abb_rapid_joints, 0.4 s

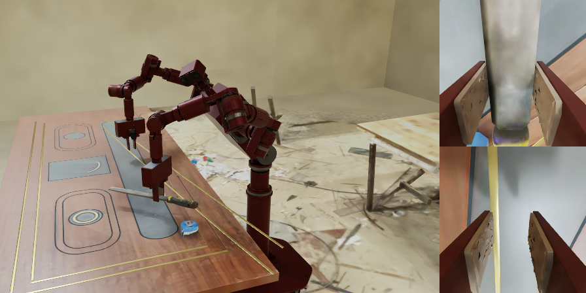R joints 59 86 -16 -60 113 87 -47, 641 -175 60, 1 0 -100, 98 18 1, 23. L joints 112 -56 -133 -78 -121 67 16, 651 442 74, 0 -1 -100, -70 -71 0, 28. Base. Head 46 46. Camera 961 1872 801, -34 -88 -34, -93 36 0
T_ROB_R: MoveAbsJ [59.1,86.2,-15.8,-59.9,113.3,87.3,-47.4], vmax, fine, tool0;
T_ROB_R: g_MoveTo 22.9;
T_ROB_L: MoveAbsJ [112.4,-56.1,-132.7,-78.4,-121.1,66.8,16.3], vmax, fine, tool0;
T_ROB_L: g_MoveTo 27.9;
Set_base [0.0,0.0,0.0];
Set_head [45.8,45.7];

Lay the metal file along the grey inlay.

T_ROB_R: g_MoveTo 22.6;
T_ROB_L: MoveAbsJ [117.3,-63.4,-141.0,-77.3,-118.2,68.8,31.4], vmax, fine, tool0;
T_ROB_L: g_MoveTo 11.1;
Set_head [45.7,45.8];
